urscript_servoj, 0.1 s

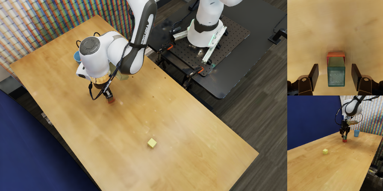R joints -15 33 10 -114 -9 147 12, 607 -60 66, 0 0 -100, -22 -98 0, 57. Camera 763 373 892, -30 -34 -89, -74 67 0
servoj([-0.2668, 0.5735, 0.1712, -1.9838, -0.1494, 2.5618, 0.2177])
rq_move(89)

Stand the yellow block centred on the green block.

servoj([-0.2524, 0.4784, 0.2067, -2.0190, -0.1477, 2.4945, 0.2269])
